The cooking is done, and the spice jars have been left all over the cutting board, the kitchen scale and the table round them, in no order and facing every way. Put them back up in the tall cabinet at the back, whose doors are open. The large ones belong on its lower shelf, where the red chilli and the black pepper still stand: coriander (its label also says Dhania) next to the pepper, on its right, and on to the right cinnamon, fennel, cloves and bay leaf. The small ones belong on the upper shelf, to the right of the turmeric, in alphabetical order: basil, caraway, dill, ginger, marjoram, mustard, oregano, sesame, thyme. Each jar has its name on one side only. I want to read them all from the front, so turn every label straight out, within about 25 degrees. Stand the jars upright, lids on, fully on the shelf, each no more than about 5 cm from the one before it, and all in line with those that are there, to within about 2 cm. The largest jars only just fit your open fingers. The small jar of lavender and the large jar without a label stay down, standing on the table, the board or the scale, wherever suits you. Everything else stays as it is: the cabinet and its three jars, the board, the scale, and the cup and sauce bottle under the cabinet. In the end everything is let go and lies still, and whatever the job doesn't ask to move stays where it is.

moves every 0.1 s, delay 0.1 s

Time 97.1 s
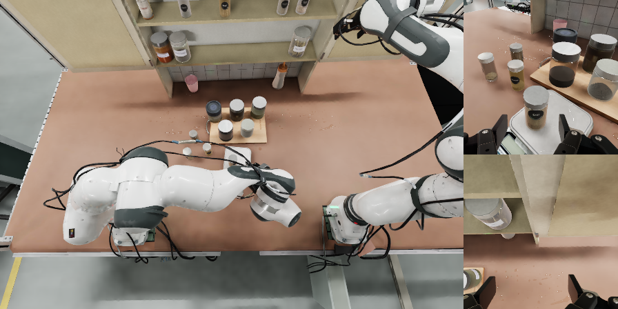C569 R616647430499593536600500503084e636594288 L509727322451551571582499557065e443628277

L499500498
hold
hold
hold
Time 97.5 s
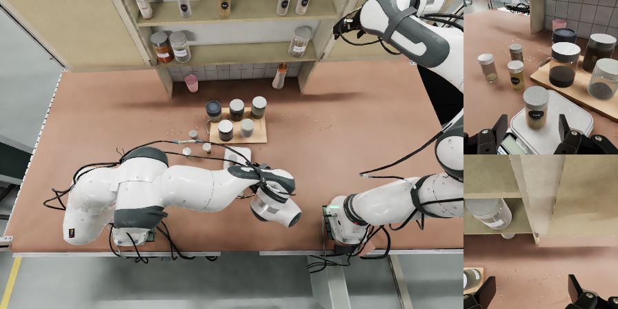C569 R616647430499593536600500503084e636594288 L509727322451551571582500557065e443628277

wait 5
L497506502
L495513505
L491524514
L486535523
L482544531
L478547536
L480541535
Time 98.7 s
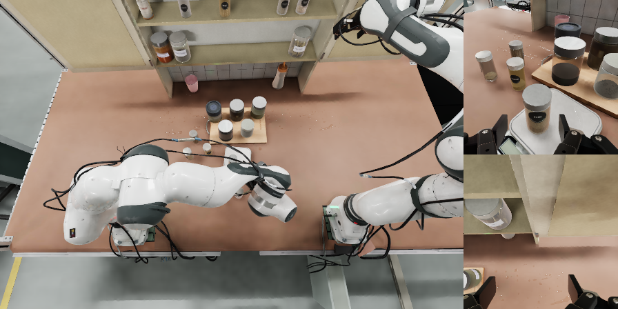C569 R616647430499593536600500503084e636594288 L506732325450552569582502557065e443629279

L483534531502501498500
L489524524503502498500
L493517519503503497500
L497512513503503497460e500499496
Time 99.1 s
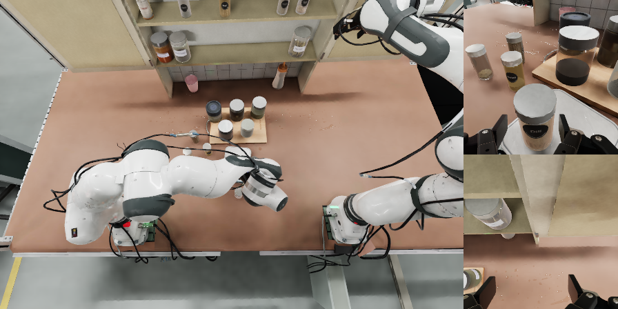C569 R616647430499593536600500503084e636594288 L499743334448552567580504559065e444630283

L500509509503503497460e501499494
L500506507503503498460
L500504504503502498473
L500504503502502498479
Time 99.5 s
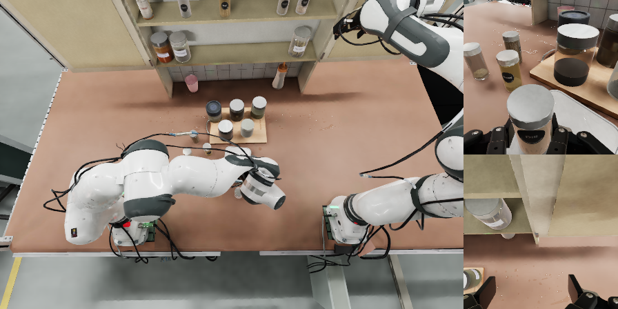C569 R616647430499593536600500503084e636594288 L499744336449552568581503559044e444630283

L500504504502502498479
L499495503502502498479
L498485501
L496471503
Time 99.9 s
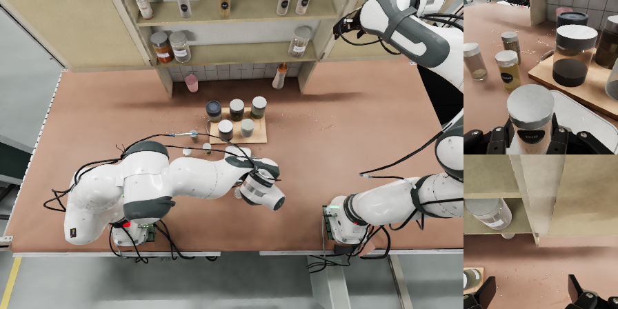C569 R616647430499593536600500503084e636594288 L499744336450552569582502558044e444630282

L495457506
L493443520501506499490
L491434534501511500490
L486427547500514501490
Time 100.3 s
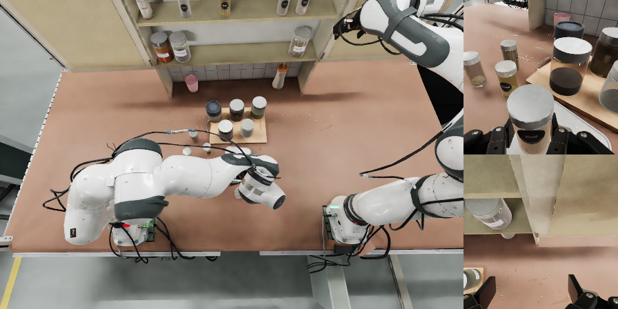C569 R616647430499593536600500503084e636594288 L499735338452552571583499556044e439624282

L481425554499516501490
L478425558498516501490
L476425559499517501490
L476425558499516501490
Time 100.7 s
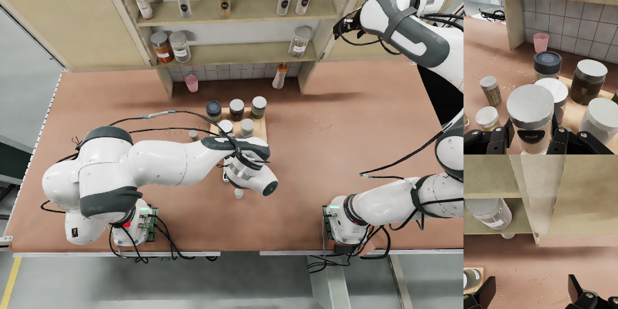C569 R616647430499593536600500503084e636594288 L497715355463552577590499544044e426611284

L478426557500516502490
L479426557500516502490
L481426557500516502490
L482426558501515501490
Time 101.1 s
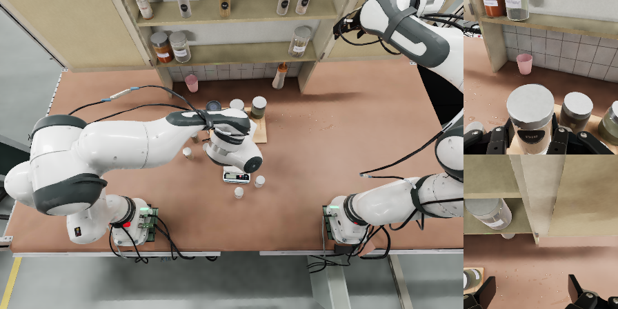C569 R616647430499593536600500503084e636594288 L491695373474553581595499531044e410601285

L482425558501515501490
L482425559502514502490
L482425559502514502490
L483425560502513502490
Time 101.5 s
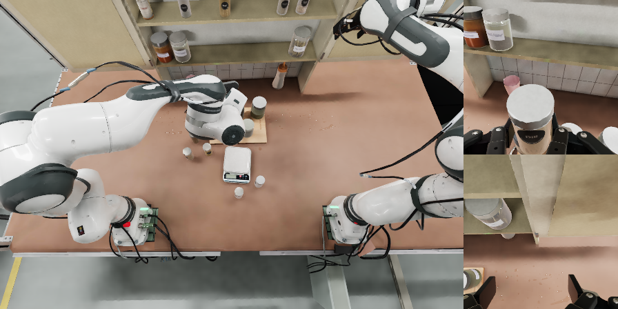C569 R616647430499593536600500503084e636594288 L486675391486554583599499517044e397596285

L485423561503512502490
L487420563503510502490
L489420564503509502490
L490422564502506502490
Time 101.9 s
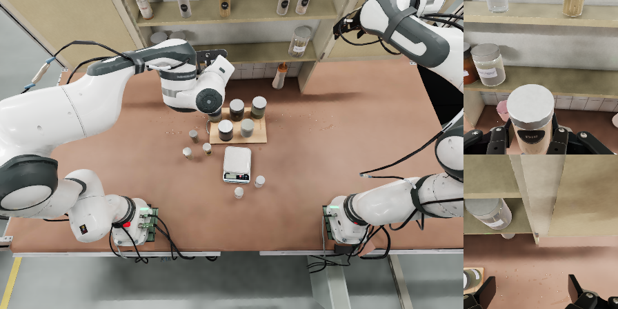C569 R616647430499593536600500503084e636594288 L480656408496553585600499505044e389594285

L490423564501504501490
L493430560
L497437558
L503454547
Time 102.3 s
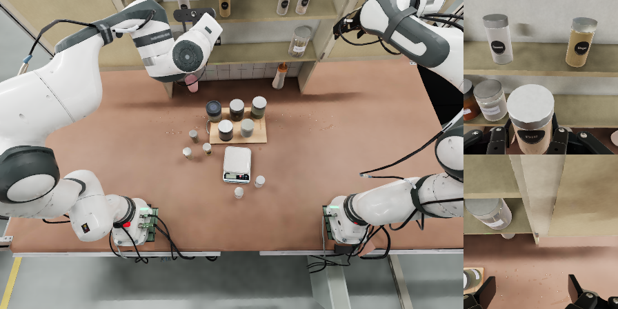C569 R616647430499593536600500503084e636594288 L474635424500553585600498501044e387594288

L507467538502500502490
L510480526
L511487518
L509490513
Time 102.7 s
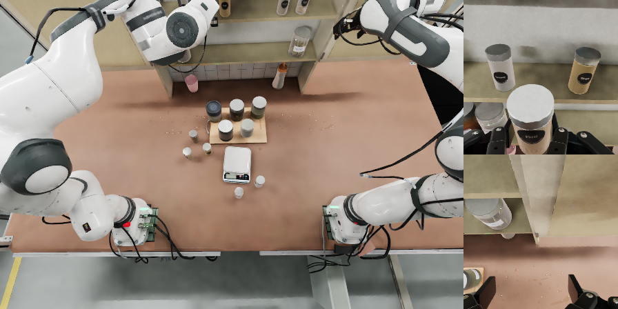C569 R616647430499593536600500503084e636594288 L473627432500552585600498501044e391595291

L507491510
L506490509
L505490509
L505490509
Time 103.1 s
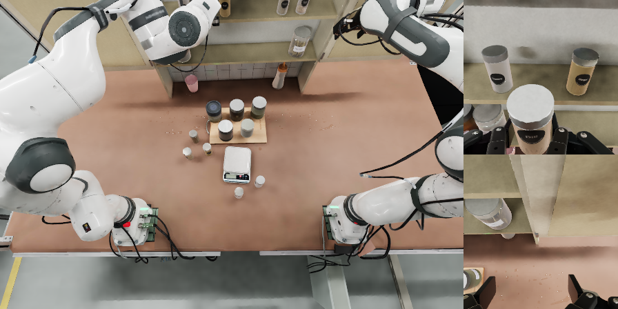C569 R616647430499593536600500503084e636594288 L474627433500552585600499501044e392596292

L504493507
L503496504
L502498500
L500500498
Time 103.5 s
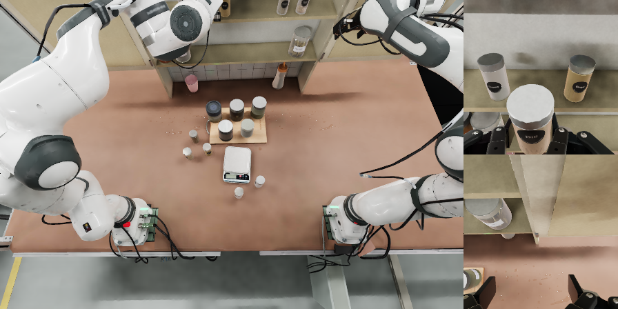C569 R616647430499593536600500503084e636594288 L475625436500552586600500500044e394597293

L498500497
L497500497
L497500497
L498500498
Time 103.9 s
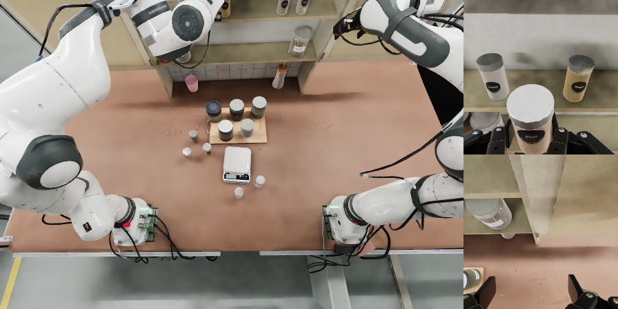C569 R616647430499593536600500503084e636594288 L475625436499552586600500501044e394597294

L498499497
L498499497
L498499497
L498499498
L500500507
L501501517
L502502536
L503502554
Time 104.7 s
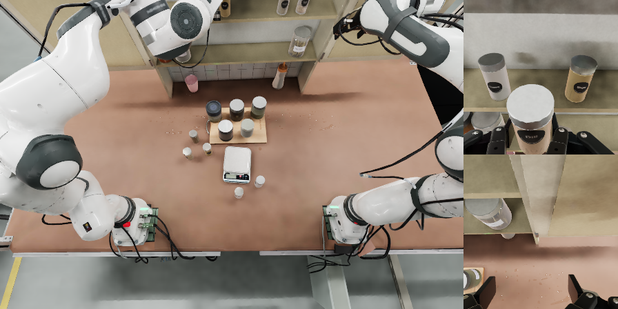C569 R616647430499593536600500503084e636594288 L474625437499553585600500501044e395597294

L507505568
L510507575503501501490
L512509569503501501490
L513508560504501501490
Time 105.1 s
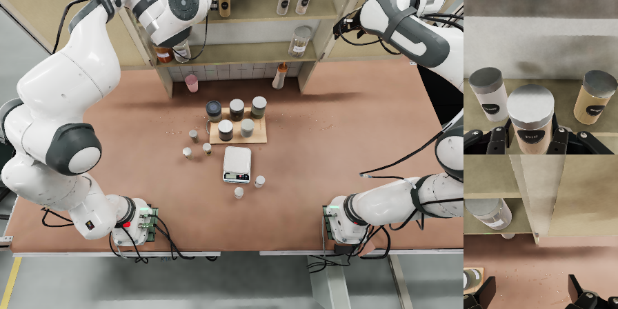C569 R616647430499593536600500503084e636594288 L472626451499555584600500502044e400602302

L513508543504502501490
L512508529504502500490
L510508515503502500490
L507507507
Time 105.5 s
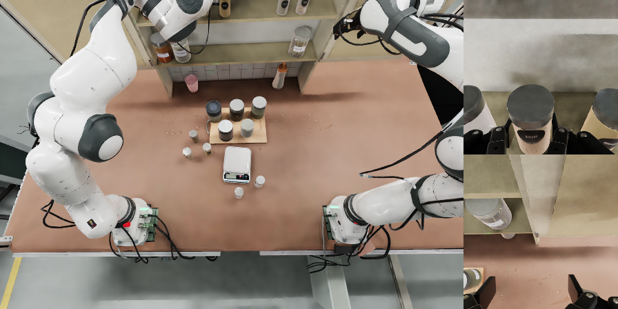C569 R616647430499593536600500503084e636594288 L473630463498554584600501502044e406608311

L506504504
L505503504
L505503504
L505503504
L505503504
L505503504
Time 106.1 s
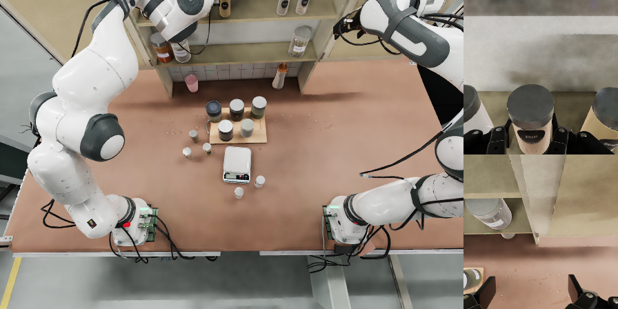C569 R616647430499593536600500503084e636594288 L474630463499553585600501501044e407609311

L504504503
L502504503
L499502503
L498500502
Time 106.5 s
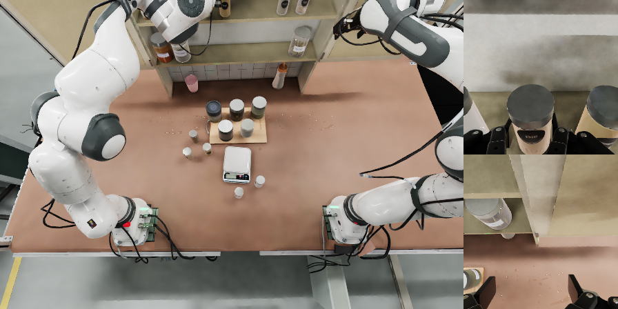C569 R616647430499593536600500503084e636594288 L475631464500553585600500499044e407609312

L498500500
hold
hold
hold
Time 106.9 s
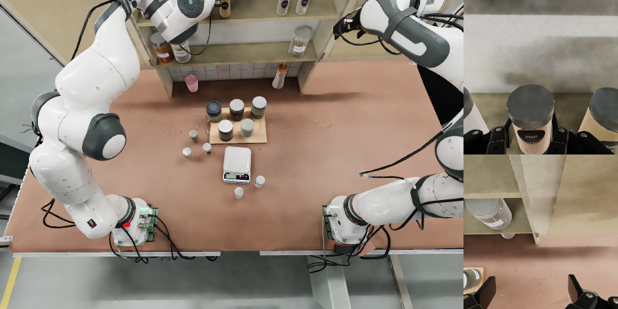C569 R616647430499593536600500503084e636594288 L475631464500552585600500500044e407609312

hold
hold
L499501497500500500521
L498501495500500500521
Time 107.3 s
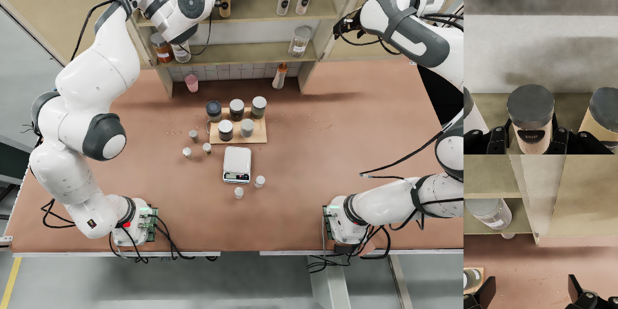C569 R616647430499593536600500503084e636594288 L475631464500552586600500500044e407609312

L497501492499500500521
L495500489499500500515
L494498482
L493496476
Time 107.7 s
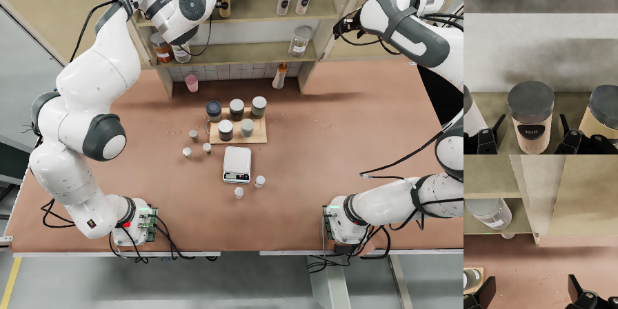C569 R616647430499593536600500503084e636594288 L475632464499551586600501501065e407608311

L494494460
L495493447
L494497441496500499500
L491502439494500500500
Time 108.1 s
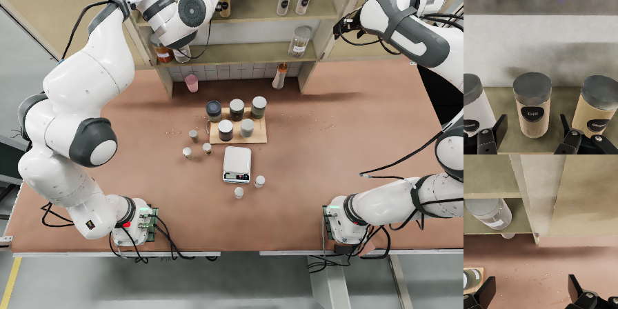C569 R616647430499593536600500503084e636594288 L475630456500550587600500500065e404604306

L486518441487504500500
L483532443481508501500
L480547438476518503500
L478554431473527504500
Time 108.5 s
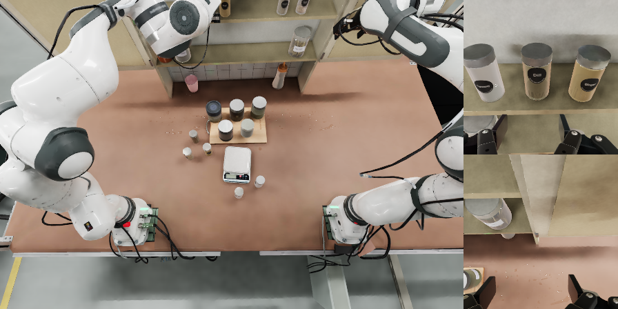C569 R616647430499593536600500503084e636594288 L473634442503559581600500496065e396598297

L477556425474534505500
L476555422475538505500
L476555420478539507500
L477554420479539508500
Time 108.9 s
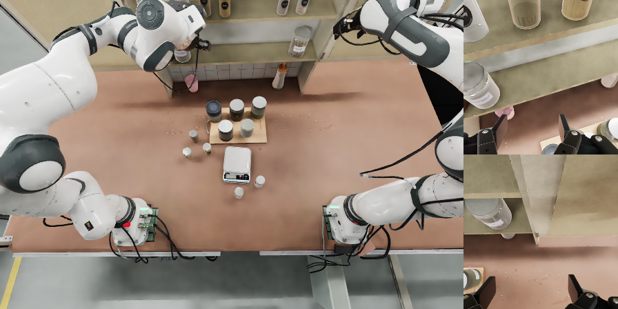C569 R616647430499593536600500503084e636594288 L467653424520579558594502466065e385594290

L478555420481538510500
L481554420481538511500
L484553422483537511500
L485552424484536511500
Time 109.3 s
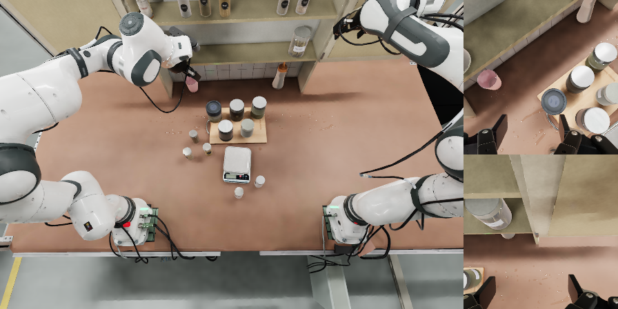C569 R616647430499593536600500503084e636594288 L458672404524591533575504434065e377593284

L485552426485534512500
L485552426487532512500e490499487
L485552428488529511500e492499486
L483552430490526511500
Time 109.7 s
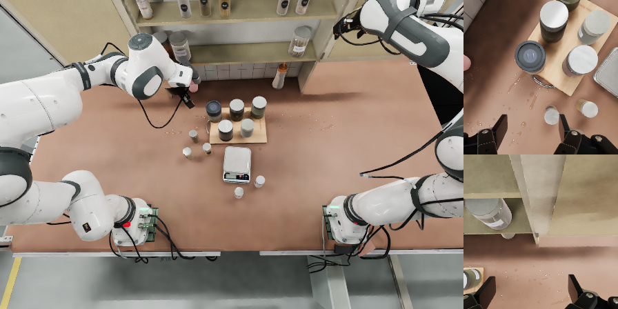C569 R616647430499593536600500503084e636594288 L452691385516598512550503413065e374593282

L481553432492519511500
L478553435493513512500
L478554439496509509500
L479555443498505506500
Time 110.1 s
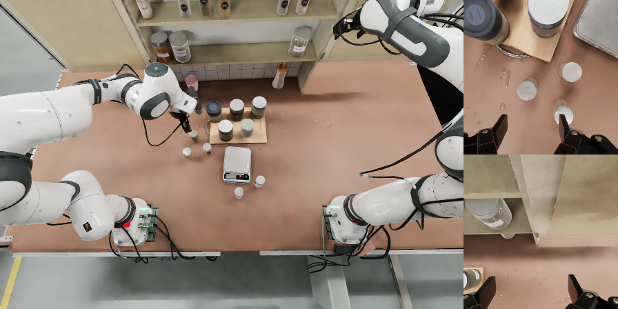C569 R616647430499593536600500503084e636594288 L447711365503600501534500406065e375592281

L483551453500502502500
L485548460
L490534473
L494523484
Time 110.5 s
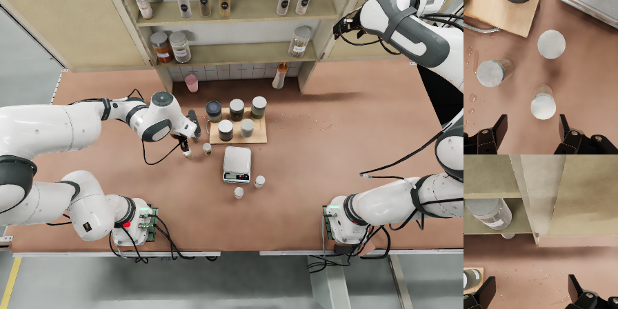C569 R616647430499593536600500503084e636594288 L441728351499600499532499405065e376592281

L499510494
L502502500
L504498503
L504497504
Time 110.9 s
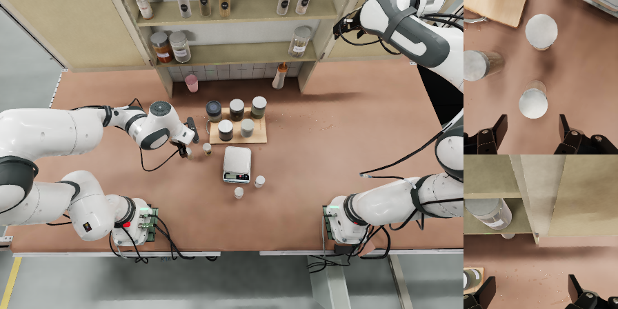C569 R616647430499593536600500503084e636594288 L439733347500600499532499405065e376592281

L504498504
L504498504
L503498504
L501498504
